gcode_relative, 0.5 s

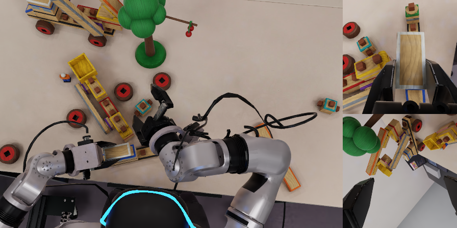R 280 41 241, 77 47 -44, -63 40 -67, 80. L 192 115 116, 33 -74 -59, -94 -28 -18, 31. Camera 75 -31 917, 27 2 -96, 9 -100 0

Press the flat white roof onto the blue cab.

T1 G91 G1 X0.0 Y0.0 Z0.0 A0.0 B0.0 C0.0 S80.9
T2 G91 G1 X-6.3 Y-2.4 Z-8.5 A0.7 B-0.9 C0.1 S0.0
